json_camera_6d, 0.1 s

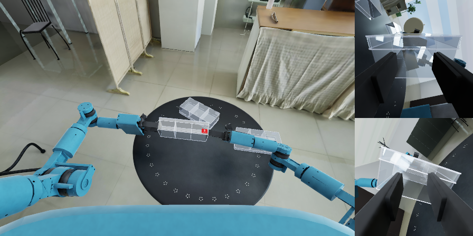R 140 64 714, -97 -20 11, 9 10 99, 30. L -88 41 736, 99 9 -8, -4 -40 -91, 41. Base. Head 0 50. Camera 730, 0 -66 -75
{"right": {"position": [0.140, 0.064, 0.714], "rotation": [0.213, -0.974, 0.081, 0.093, 0.103, 0.990], "gripper": 0.030}, "left": {"position": [-0.088, 0.041, 0.736], "rotation": [0.113, -0.911, 0.396, -0.038, -0.402, -0.915], "gripper": 0.041}, "base": [0.000, 0.000, 0.000], "head": [0.000, 0.871]}

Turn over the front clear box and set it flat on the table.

{"right": {"position": [0.148, 0.065, 0.718], "rotation": [0.114, -0.993, -0.016, 0.111, -0.003, 0.994], "gripper": 0.030}, "left": {"position": [-0.081, 0.047, 0.738], "rotation": [0.181, -0.941, 0.287, -0.054, -0.301, -0.952], "gripper": 0.042}, "base": [0.000, 0.000, 0.000], "head": [0.000, 0.871]}
